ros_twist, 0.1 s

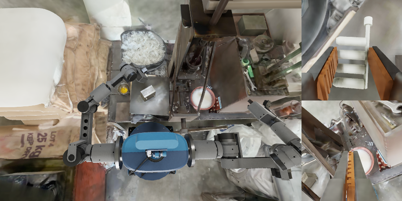R 219 -482 506, 78 3 -62, -31 -84 -44, 0. L 529 48 196, 25 -39 -89, -84 -54 0, 27. Camera 17 27 1223, 30 -2 -96, -3 -100 1

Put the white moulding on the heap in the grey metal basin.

right_twist: {linear: {x: 0.000, y: 0.000, z: 0.000}, angular: {x: 0.00, y: 0.00, z: 0.00}}
right_gripper: {position: 0.000}
left_twist: {linear: {x: 0.132, y: 0.033, z: 0.024}, angular: {x: -0.16, y: -0.16, z: 0.32}}
left_gripper: {position: 0.000}
